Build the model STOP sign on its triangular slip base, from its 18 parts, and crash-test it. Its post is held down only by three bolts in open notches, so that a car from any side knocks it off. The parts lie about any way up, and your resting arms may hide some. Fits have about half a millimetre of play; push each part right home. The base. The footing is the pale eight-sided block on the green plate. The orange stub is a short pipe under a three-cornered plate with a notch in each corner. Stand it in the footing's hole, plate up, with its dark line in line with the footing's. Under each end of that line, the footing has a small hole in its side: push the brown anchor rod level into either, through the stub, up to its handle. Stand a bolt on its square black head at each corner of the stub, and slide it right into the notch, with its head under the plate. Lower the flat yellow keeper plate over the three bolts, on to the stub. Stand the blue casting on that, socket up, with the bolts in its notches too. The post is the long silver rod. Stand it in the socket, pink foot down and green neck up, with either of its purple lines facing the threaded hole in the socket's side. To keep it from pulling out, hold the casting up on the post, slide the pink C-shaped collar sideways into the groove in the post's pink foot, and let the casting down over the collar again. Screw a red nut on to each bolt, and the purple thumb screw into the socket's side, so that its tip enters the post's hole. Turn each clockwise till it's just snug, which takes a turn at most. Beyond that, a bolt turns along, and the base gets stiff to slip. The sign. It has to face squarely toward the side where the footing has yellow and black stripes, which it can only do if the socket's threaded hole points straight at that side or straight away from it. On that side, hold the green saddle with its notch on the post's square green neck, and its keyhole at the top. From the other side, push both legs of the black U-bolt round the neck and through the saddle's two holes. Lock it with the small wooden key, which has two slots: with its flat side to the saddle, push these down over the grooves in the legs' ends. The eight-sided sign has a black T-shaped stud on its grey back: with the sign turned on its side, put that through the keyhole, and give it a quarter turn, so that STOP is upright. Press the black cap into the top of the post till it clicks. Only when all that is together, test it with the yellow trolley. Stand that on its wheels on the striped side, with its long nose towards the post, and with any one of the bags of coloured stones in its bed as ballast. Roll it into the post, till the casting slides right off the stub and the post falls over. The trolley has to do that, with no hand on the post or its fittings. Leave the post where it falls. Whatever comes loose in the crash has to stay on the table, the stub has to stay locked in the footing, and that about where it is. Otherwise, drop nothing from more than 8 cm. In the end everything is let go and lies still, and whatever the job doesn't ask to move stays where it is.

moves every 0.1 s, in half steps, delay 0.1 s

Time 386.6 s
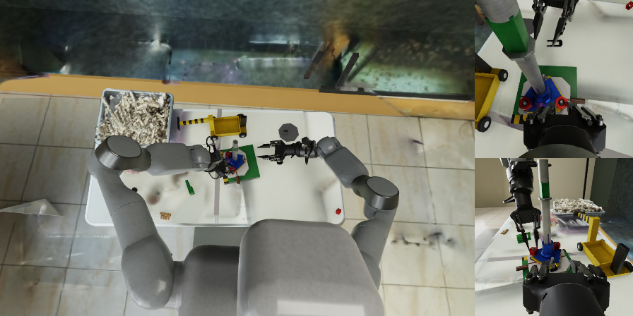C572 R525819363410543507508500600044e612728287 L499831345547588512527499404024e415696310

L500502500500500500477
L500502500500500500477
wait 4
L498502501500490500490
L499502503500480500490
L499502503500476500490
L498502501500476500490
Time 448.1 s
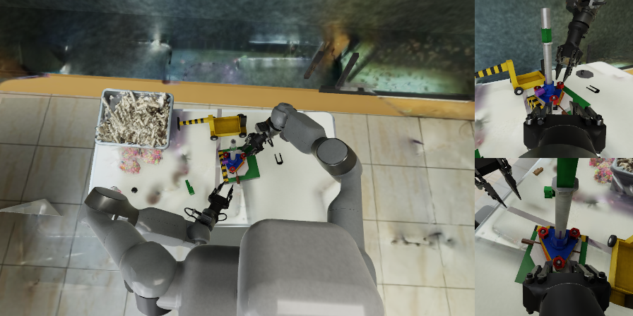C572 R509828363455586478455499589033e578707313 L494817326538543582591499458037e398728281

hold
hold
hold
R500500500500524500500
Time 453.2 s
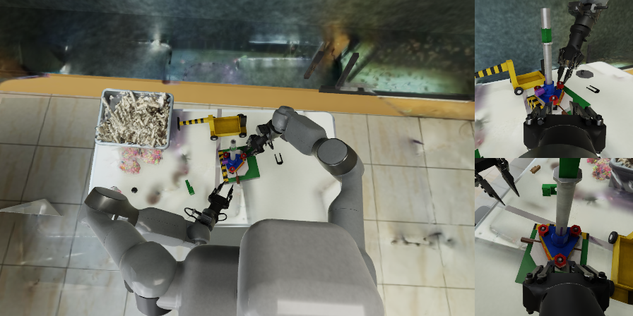C572 R510830363454586480458498591028e579707313 L494817326538543582591499458037e398728281

hold
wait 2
R500492500
R500486500
R501486502
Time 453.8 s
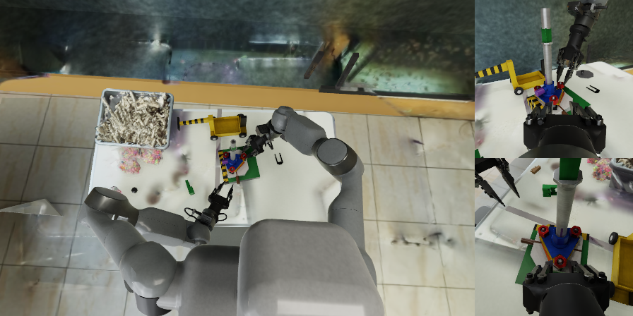C572 R510830362454586480458498591032e579707313 L494817326538543582591499458037e398728281

R504490503
R503496501
hold
hold
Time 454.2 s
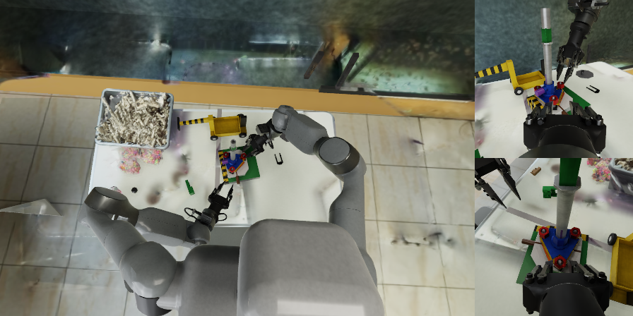C572 R510828362454586480458498591032e580705313 L494817326538543582591499458037e398728281

hold
R501500502500524500500
R501500502498546501500
R504498491496552502500
R503498494498554501500
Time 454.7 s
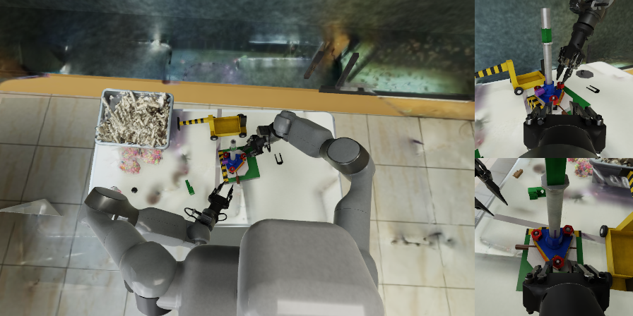C572 R510829364451587491479498598032e587703312 L494817326538543582591499458037e398728281

R500498491498554501500
R499498489499552503500
R498498488497552504500
R499502485496554502500
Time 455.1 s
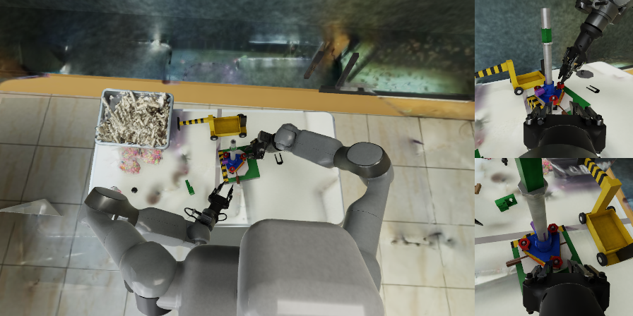C572 R511829365451587511519498598032e599702308 L494817326538543582591499458037e398728281

R497504486496554502500
R494504485497552504500
R495504487497552504500
R493504486496552502500
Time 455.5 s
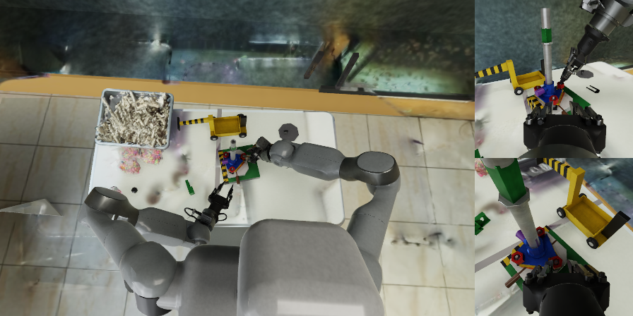C572 R513829364459586529556498583032e605707303 L494817326538543582591499458037e398728281

R491508487498530501500
R488510486499506503500
R495508496e492494506
R498508496e491490509
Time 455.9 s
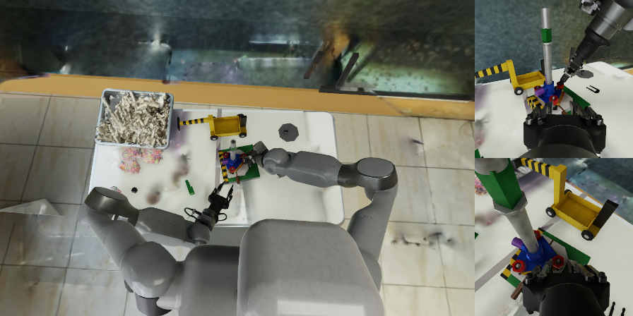C572 R512830362464586536570500572032e606712301 L494817326538543582591499458037e398728281

R500504500499500498468
R498500501500500500468
R498500501500500500475
R499500503500500500475
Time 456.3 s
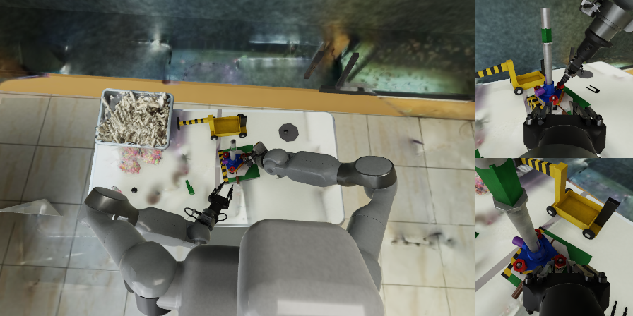C572 R512831362464586535570500572026e605711302 L494817326538543582591499458037e398728281

R500502500500500500475
R500504500500484500490
R500508500500468500490
R503506501500464500490
R502506499502464499490
R501506497501464497490
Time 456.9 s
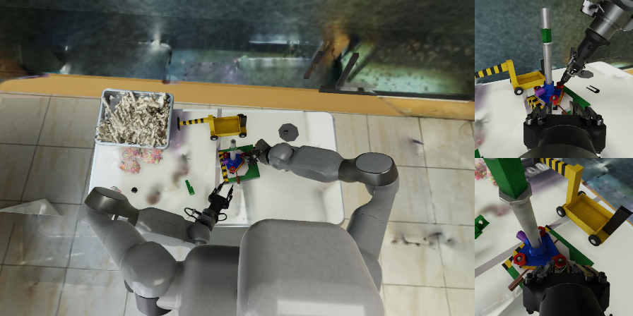C572 R512831363457586527553500585026e604707303 L494817326538543582591499458037e398728281

R501506497499462498490
R501506497499462498490
R500506496499462498490
R500504496499462498490
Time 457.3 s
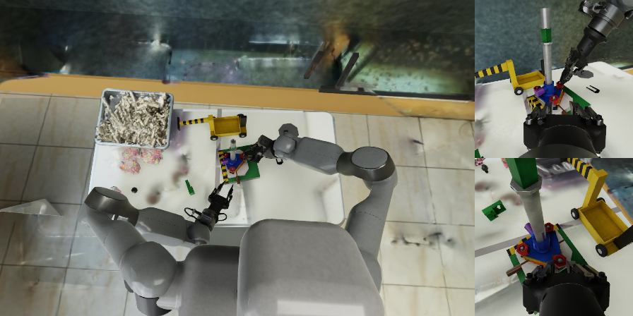C572 R512831363451586515529499596026e601703306 L494817326538543582591499458037e398728281

R500504496499464498490
R502504499502464499490
R500504500502462499490
R500504500499462498490
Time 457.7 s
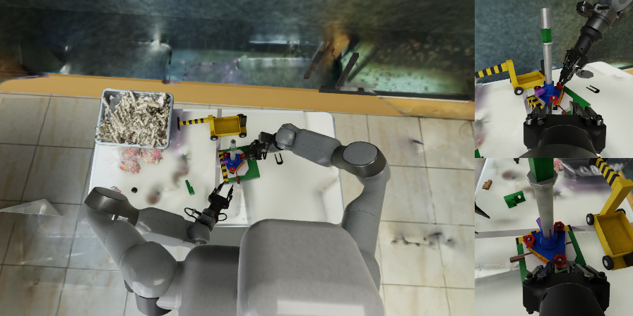C572 R511831363449586502502499600026e594702309 L494817326538543582591499458037e398728281

R501504502501464497490
R499504503502464499490
R498504501500464500490
R499506503501464497490
